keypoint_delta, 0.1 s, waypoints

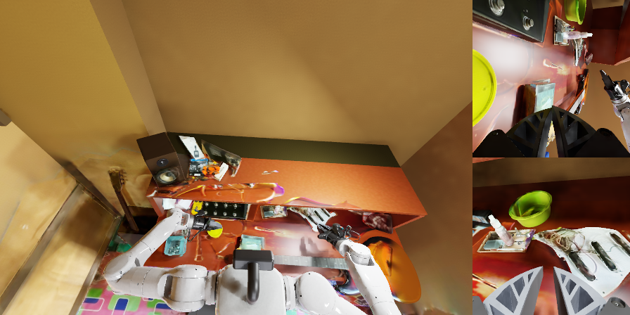R 480 1098 406, -28 56 77, 96 20 21, 12. L -68 1122 410, 90 43 2, 43 -90 7, 9. Camera 1251, 1 78 63, 100 -2 0

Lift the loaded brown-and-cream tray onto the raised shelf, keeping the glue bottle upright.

R494505505503500501495499500 L514500505497504500501496501
